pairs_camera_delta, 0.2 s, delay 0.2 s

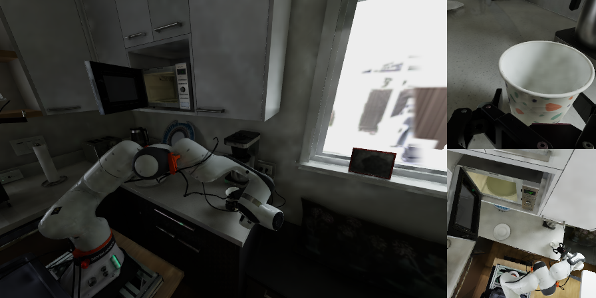R 57 286 879, -43 5 90, 88 -19 43, 88. Camera 648, -2 -93 -36

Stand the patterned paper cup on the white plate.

position x=-1 y=-28 z=-11 rotation rx=-0.1 ry=-0.1 rz=+0.3 grip=-8
